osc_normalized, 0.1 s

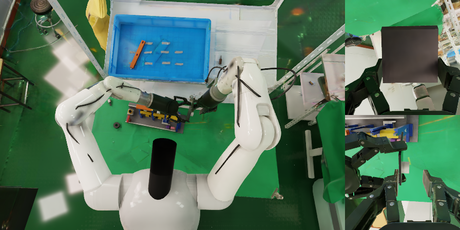R 362 -169 392, 2 23 -97, -21 -95 -23, 36. L 365 -144 338, -11 -85 -52, 91 -30 30, 77. Camera 40 -42 1347, 30 -1 -95, -1 -100 1

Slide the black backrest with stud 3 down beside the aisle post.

[0.000, 0.007, -0.001, 0.001, 0.009, -0.003, 0.22, 0.004, -0.004, 0.004, 0.000, 0.000, 0.000, 0.24]
